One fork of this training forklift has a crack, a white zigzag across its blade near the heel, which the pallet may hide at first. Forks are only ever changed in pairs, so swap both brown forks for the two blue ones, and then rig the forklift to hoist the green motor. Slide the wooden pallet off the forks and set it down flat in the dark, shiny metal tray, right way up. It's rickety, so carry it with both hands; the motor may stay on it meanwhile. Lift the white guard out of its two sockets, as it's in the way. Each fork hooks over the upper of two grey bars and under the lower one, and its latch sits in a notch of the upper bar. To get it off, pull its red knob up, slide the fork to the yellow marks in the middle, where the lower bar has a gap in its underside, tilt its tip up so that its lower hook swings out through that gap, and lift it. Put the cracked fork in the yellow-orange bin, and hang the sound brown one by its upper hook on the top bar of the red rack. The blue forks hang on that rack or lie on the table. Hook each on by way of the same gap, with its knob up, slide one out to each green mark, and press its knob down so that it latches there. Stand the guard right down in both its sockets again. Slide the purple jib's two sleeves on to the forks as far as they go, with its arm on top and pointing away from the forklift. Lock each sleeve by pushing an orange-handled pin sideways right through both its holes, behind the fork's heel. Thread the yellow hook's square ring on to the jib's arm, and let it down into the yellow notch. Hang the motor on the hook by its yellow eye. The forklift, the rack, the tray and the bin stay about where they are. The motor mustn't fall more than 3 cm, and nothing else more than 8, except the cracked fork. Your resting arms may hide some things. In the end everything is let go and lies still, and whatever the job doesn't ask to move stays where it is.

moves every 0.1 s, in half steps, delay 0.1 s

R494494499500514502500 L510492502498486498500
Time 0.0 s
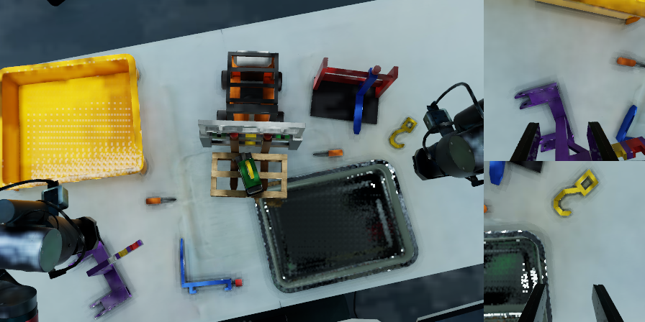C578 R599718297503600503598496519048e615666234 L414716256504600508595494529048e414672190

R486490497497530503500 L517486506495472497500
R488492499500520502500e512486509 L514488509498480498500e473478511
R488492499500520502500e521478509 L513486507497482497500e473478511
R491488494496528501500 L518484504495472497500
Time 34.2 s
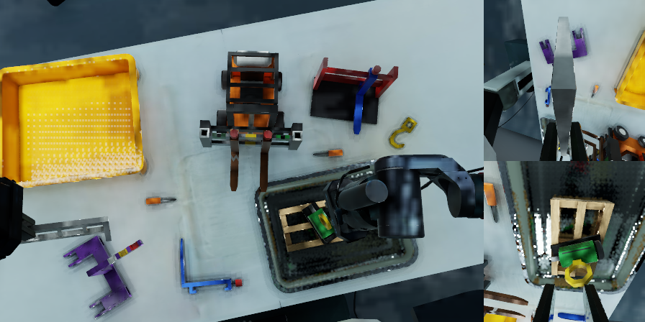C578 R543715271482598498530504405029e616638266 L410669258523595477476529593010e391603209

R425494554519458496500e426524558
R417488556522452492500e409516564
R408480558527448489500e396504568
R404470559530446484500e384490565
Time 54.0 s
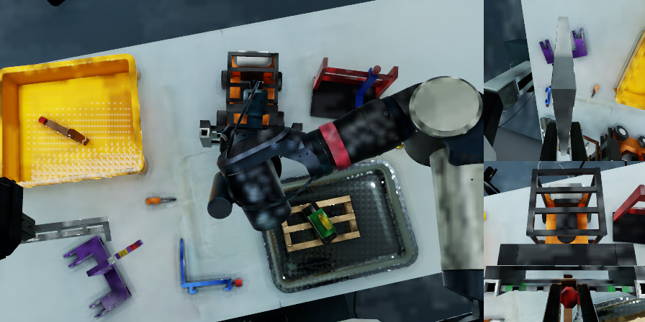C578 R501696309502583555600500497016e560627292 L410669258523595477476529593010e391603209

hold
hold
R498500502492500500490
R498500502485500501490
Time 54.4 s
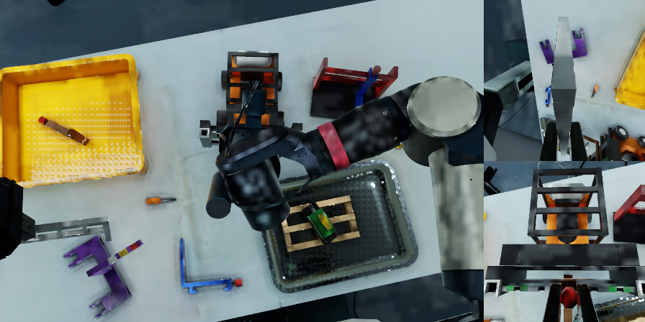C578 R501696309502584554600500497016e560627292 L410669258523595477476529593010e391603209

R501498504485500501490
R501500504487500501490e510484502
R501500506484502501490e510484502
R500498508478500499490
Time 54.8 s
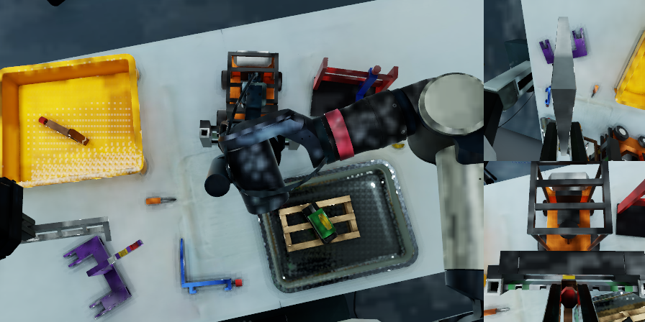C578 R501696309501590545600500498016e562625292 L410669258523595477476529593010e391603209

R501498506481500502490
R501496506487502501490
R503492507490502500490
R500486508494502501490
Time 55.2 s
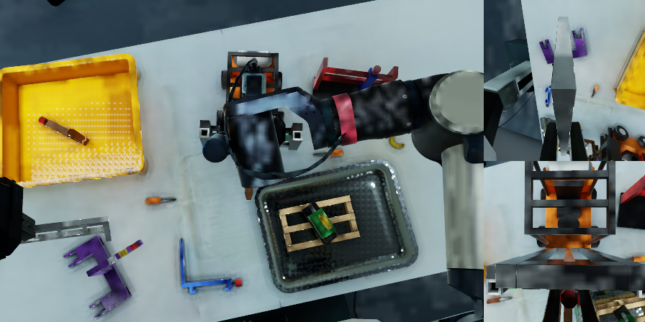C578 R501695310501595532600500498016e564623293 L410669258523595477476529593010e391603209

R499470496
R500456480
R501456478
R504464482
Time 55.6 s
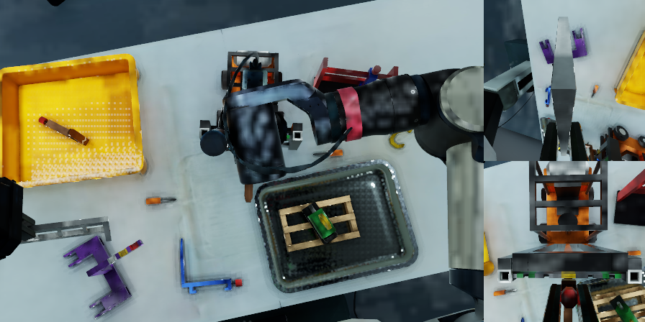C578 R501689308501595531600500497016e564620293 L410669258523595477476529593010e391603209

R512472490
R517474496
R545458501
R567444504
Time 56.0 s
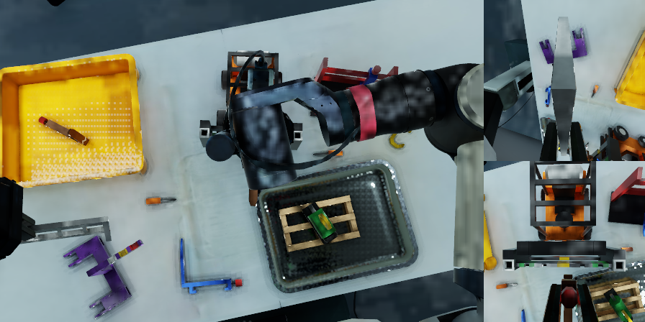C578 R504683306501595531600500498016e568616293 L410669258523595477476529593010e391603209

R578436508
R578436506
R580434509
R582434509
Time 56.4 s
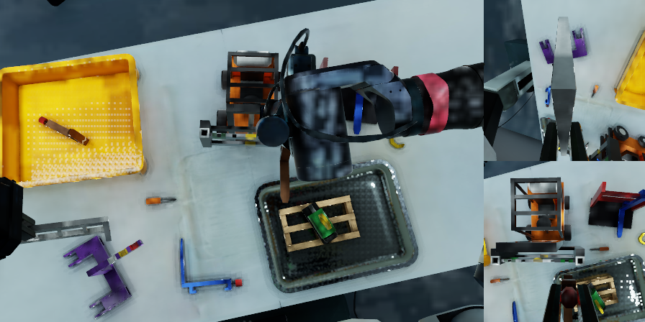C578 R522668307501595531600500498016e586606288 L410669258523595477476529593010e391603209

R582434507e581450456
R580434507e578452449
R546460506
R512488503
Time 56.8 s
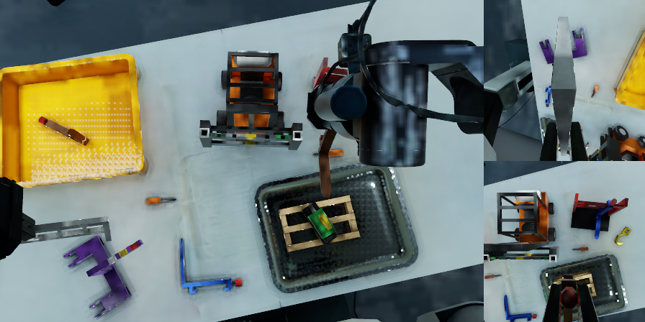C578 R536657308501595531600500497016e599599282 L410669258523595477476529593010e391603209

hold
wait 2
R500506508e502504500
R500522531503504505490e503514503
R502546558507510508490e505530505
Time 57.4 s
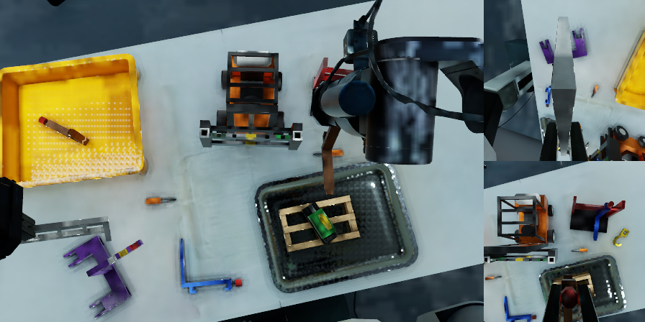C578 R536657310500595532600501497016e600600281 L410669258523595477476529593010e391603209

R512568578509512506490e505544507
R524588589511512504490e507552508
R542604593514514501490e509560504
R557614586515512497490e512564501
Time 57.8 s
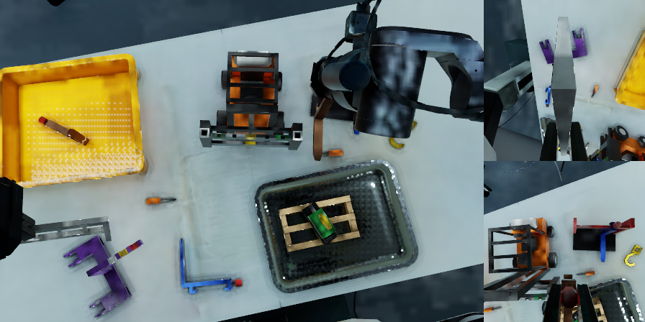C578 R539671328498591541599507489016e602608282 L410669258523595477476529593010e391603209

R568616574514506493490e513562495
R574612557512502490490e514556493
R570598537510500490490e512550490
R557576522506498489490e510538492
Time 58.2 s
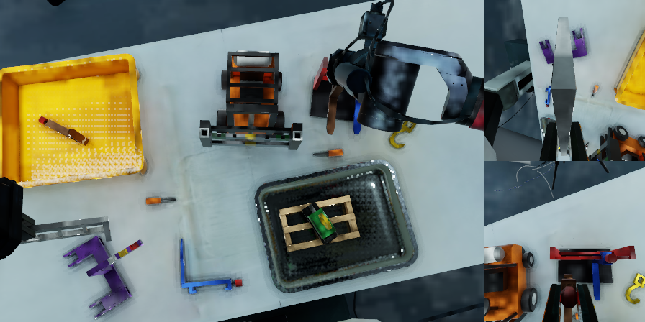C578 R553693343504585552599504486016e604619281 L410669258523595477476529593010e391603209

R535548509504498493490e503524495
R512520503e500510498
R502506498
hold
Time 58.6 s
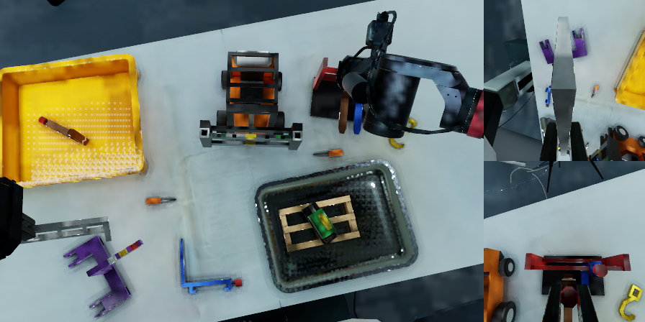C578 R559701345507584554599500488016e605624280 L410669258523595477476529593010e391603209

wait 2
R501514513e493508505
R503534533e479522510
R505538536e477526511
R503520517e486514507
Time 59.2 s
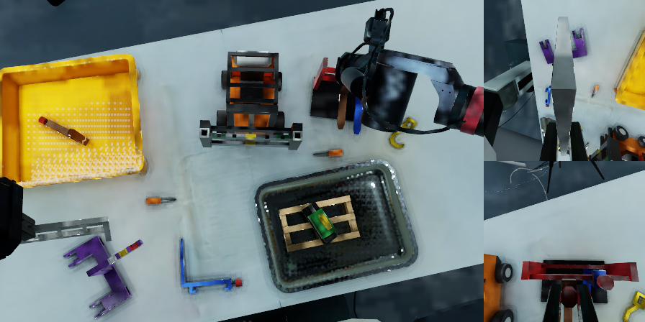C578 R559705349506584554599500488016e604626281 L410669258523595477476529593010e391603209

R501506504
hold
hold
hold
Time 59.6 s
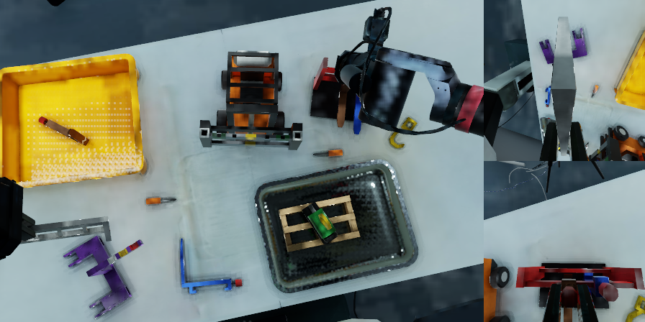C578 R559707350507584554599500487016e602628282 L410669258523595477476529593010e391603209

R500504502
R499508504
R500510502
R500512498
R500510498
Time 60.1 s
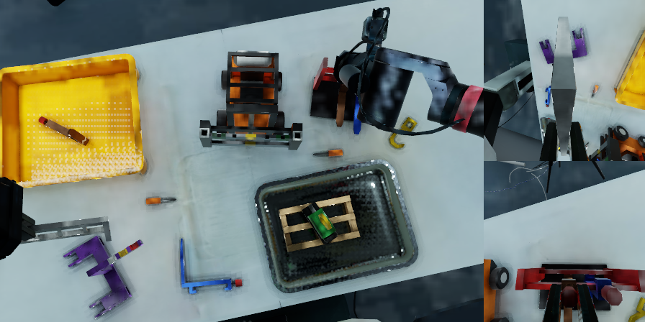C578 R559708351507584554599500488016e602628282 L410669258523595477476529593010e391603209

R500510498
R502506498
R502504498
R502502498500502498514
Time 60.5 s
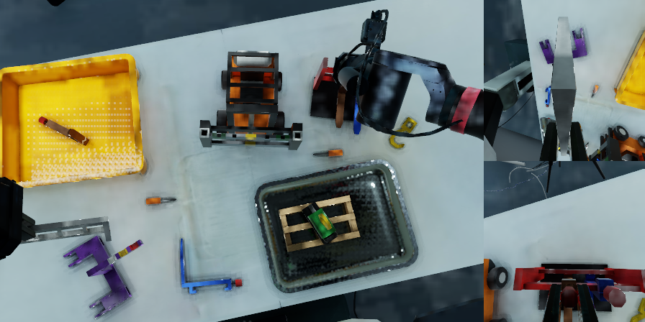C578 R559710351507584554599500488016e602629282 L410669258523595477476529593010e391603209

R502502498500502498513
R500502498500500500509
hold
hold
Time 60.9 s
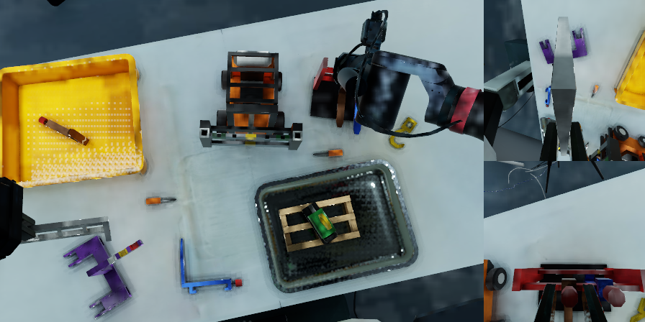C578 R559710351507583555599500487027e602629282 L410669258523595477476529593010e391603209

hold
R500480498
R502456500
R503460503
R506478501
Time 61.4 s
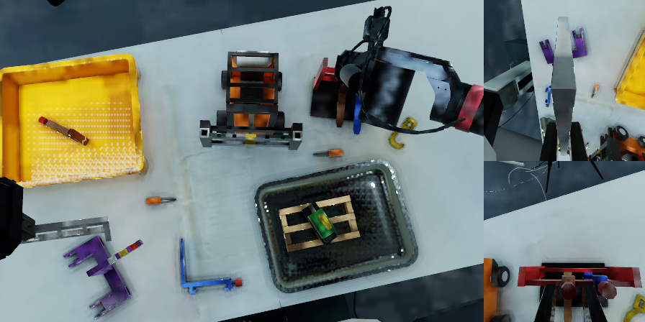C578 R559705350507584554599500487027e603627282 L410669258523595477476529593010e391603209

R514484493
R522480492
R546468483
R565458473
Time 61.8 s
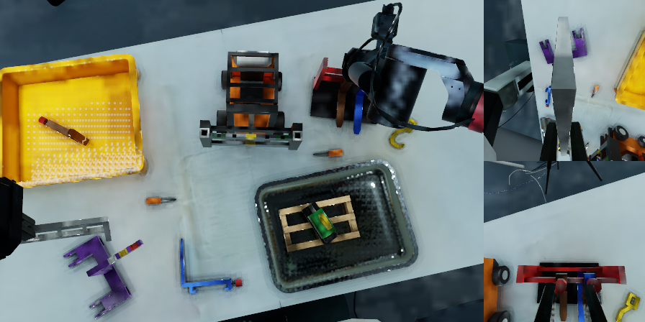C578 R563701349507584555599500487027e606623280 L410669258523595477476529593010e391603209

R546474485
R513492497
hold
hold
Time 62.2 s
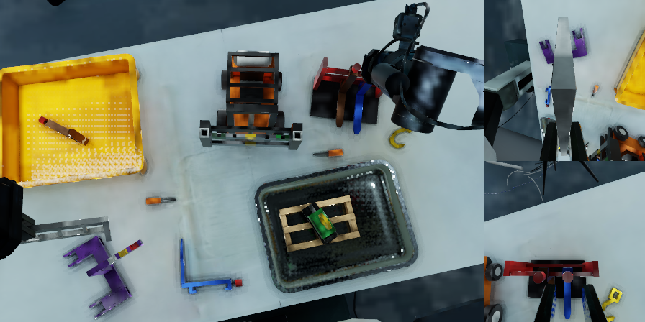C578 R570697346507583555599500487027e612619276 L410669258523595477476529593010e391603209

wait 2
R500526510502500500500e493516505
R503576525506500499500e479548514
R504592521e477558513
R501554504e487532505
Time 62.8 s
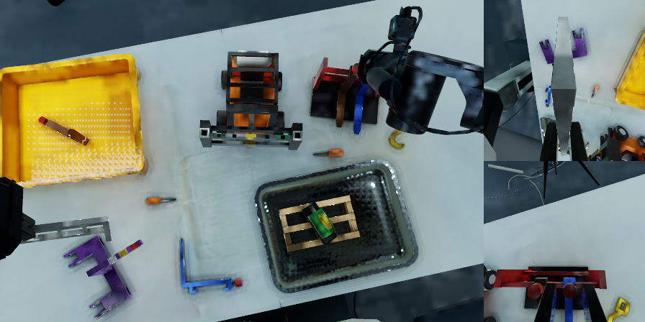C578 R570705350507582557599500487027e610623277 L410669258523595477476529593010e391603209

R500512502
hold
hold
hold
R500502500502500500473
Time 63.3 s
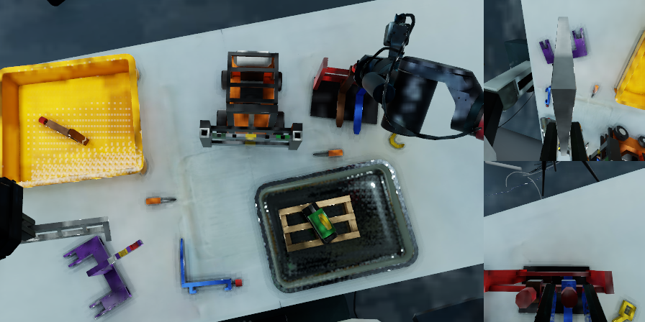C578 R570709350508582557599500487027e608626278 L410669258523595477476529593010e391603209

R498502500502500500473
R498502498500500500485
R498502498500500500485
R498502498500500500485
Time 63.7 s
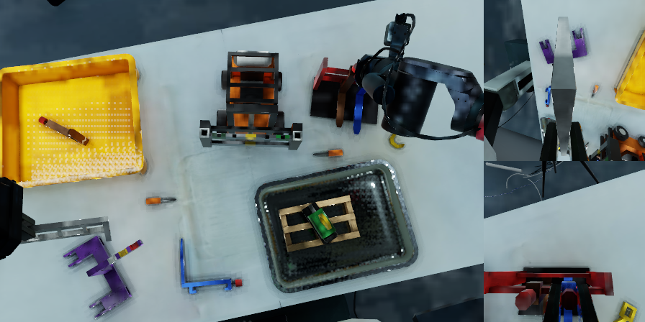C578 R570709350508581558599500487016e609626278 L410669258523595477476529593010e391603209

R498492498
R498480498
R500476500
R500480502
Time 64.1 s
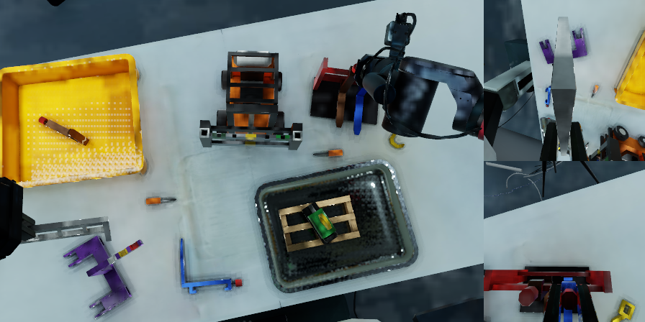C578 R570707350508582557599500487016e609625277 L410669258523595477476529593010e391603209

R499478494
R499474485
R498462473
R495450464
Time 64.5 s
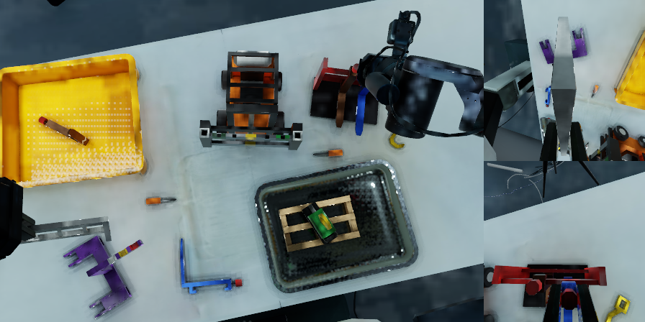C578 R570703347508582557599500487016e611623276 L410669258523595477476529593010e391603209

R496466479
R499488496
hold
hold
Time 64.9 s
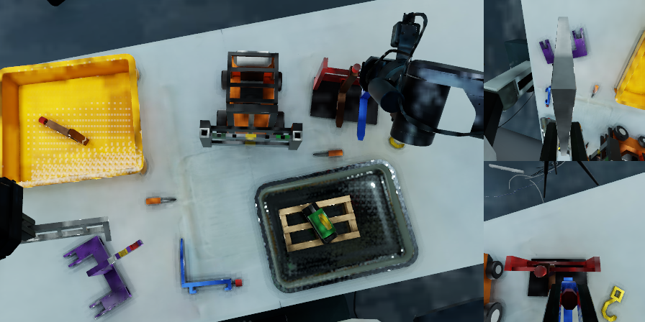C578 R569698343507582557599500487016e613619275 L410669258523595477476529593010e391603209

R486496491497500503490e498498502
R446488464494500509490e490496508
R401478428489500514490e480494518
R374470391484498517490e470492526
R378460370483496515490e466488527
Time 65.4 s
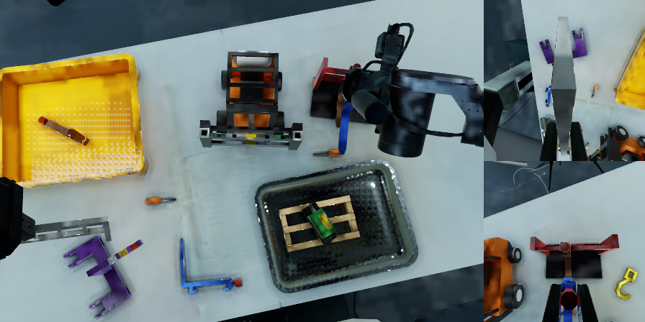C578 R556695332502585552599506485016e610618277 L410669258523595477476529593010e391603209

R402456365484492507490e464486527
R433458375489492502490e464486525
R460466401494492499490e472486518
R480478439497492497490e481490510
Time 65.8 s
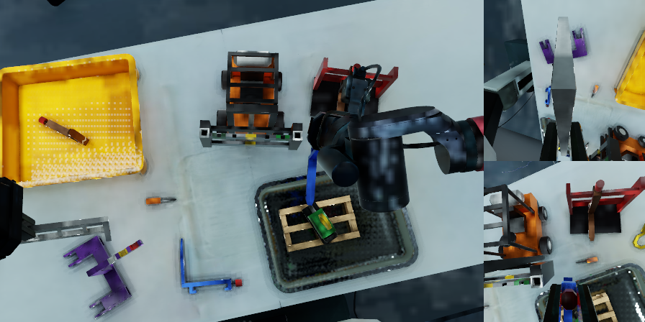C578 R539687306497590543599509487016e604615282 L410669258523595477476529593010e391603209

R493492476e493496505
R497498495
hold
hold
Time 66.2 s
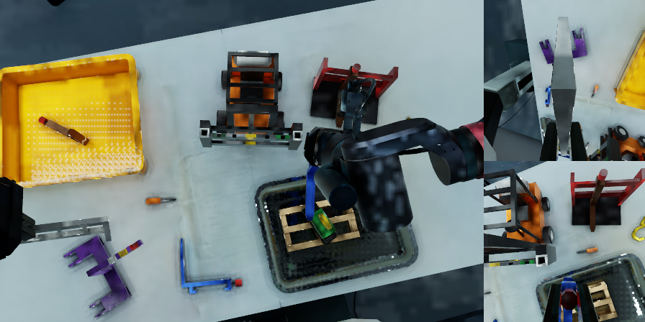C578 R537685301497591542599508489016e601614283 L410669258523595477476529593010e391603209

hold
R489502502e491504506
R463510512496498499490e465510519
R432518522494496499490e434518533
R405522525493494496490e406522539
R390524519491492494490e384520537
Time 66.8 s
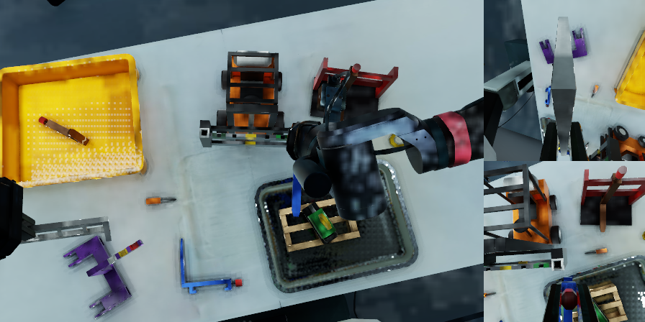C578 R527687304497592539599507491016e591617287 L410669258523595477476529593010e391603209

R385522510493492492490e378516527
R394518500495492493490e384512516
R415514494495492493490e407506505
R449508497497496495490e443502500
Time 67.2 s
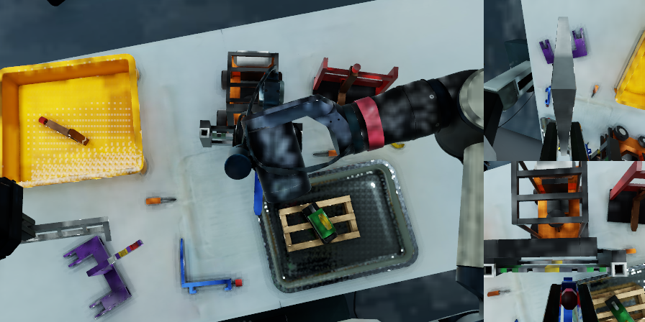C578 R505692305500594534600501496016e569620293 L410669258523595477476529593010e391603209

R480502500e478500499
R496500501
hold
hold
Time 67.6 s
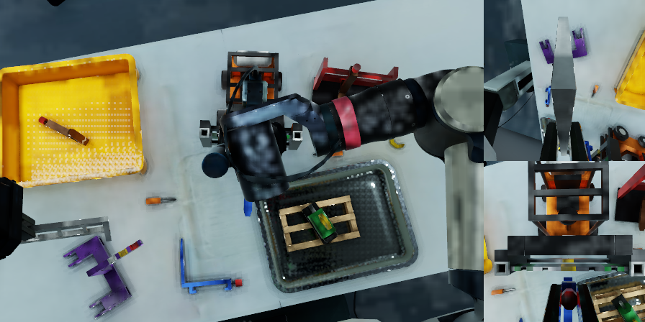C578 R501692305501594534600500497016e563620293 L410669258523595477476529593010e391603209

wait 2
R499504512e502502500
R500508537502498500490e504502501
R503508544e504504501
R505504524e504502501
R503502507
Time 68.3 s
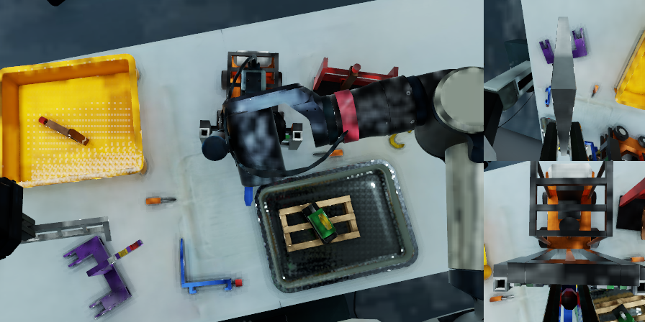C578 R501693311500594534600500499016e563620293 L410669258523595477476529593010e391603209

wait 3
R502502502
R502506500
R502506500
R502504500
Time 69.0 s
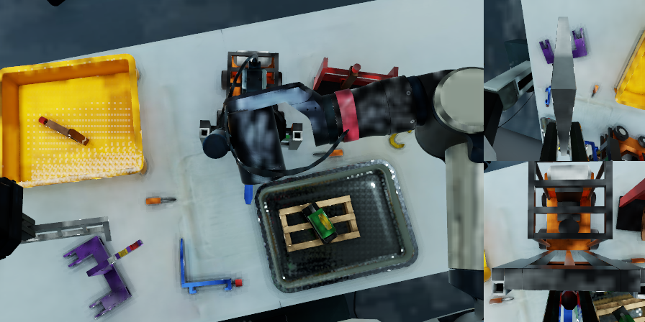C578 R501694311501594534600500498016e564621293 L410669258523595477476529593010e391603209

R500504500502500500490
R500504498
R499506496502500498490
R499506496
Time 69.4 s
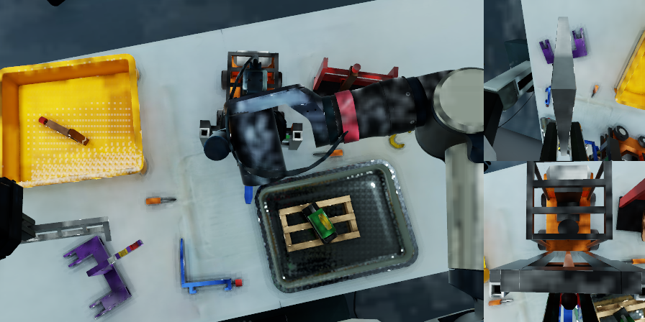C578 R501695311501593536600500498016e564621293 L410669258523595477476529593010e391603209

R501506496502500500490
R501504496504500501490
R501504496
R500504498
